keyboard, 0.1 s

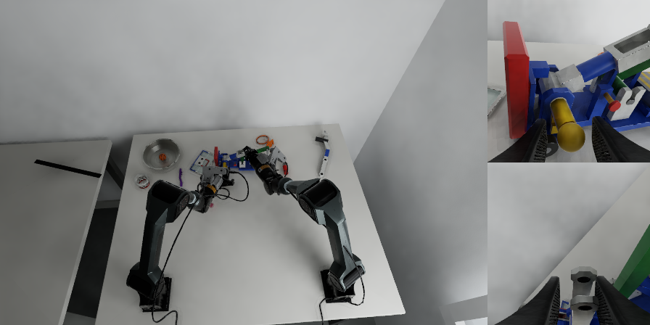R 16 920 687, -43 27 86, 53 85 0, 30. L -89 987 639, 34 30 89, 93 -22 -28, 37. Camera 1029, 0 82 57, 100 1 0

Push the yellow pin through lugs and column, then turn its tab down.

R> d2 s1 z5
